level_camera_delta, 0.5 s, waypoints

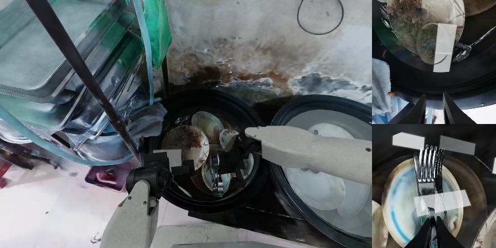R 139 731 197, -34 90 -27, -94 -35 2, 8. L -77 586 176, 3 90 44, 12 44 -89, 19. Base. Head -3 60. Camera 1507, 0 87 49, 100 0 0

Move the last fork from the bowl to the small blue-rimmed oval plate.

R500499501500500500493 L477434463514506491501 E500500
